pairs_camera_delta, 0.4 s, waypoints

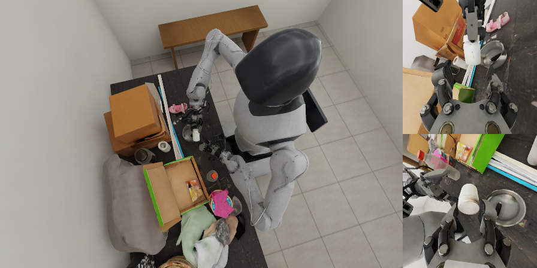R -32 -21 1045, 1 95 31, -76 -19 61, 47. L 8 52 1031, -79 -51 33, 51 -26 82, 74. Camera 1170, 0 -29 -96

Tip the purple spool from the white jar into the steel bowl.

R: position x=+1 y=+0 z=-1 rotation rx=-0.2 ry=-0.1 rz=-0.2 grip=-44 | L: position x=+2 y=+2 z=+7 rotation rx=-0.2 ry=+0.2 rz=-0.3 grip=+1
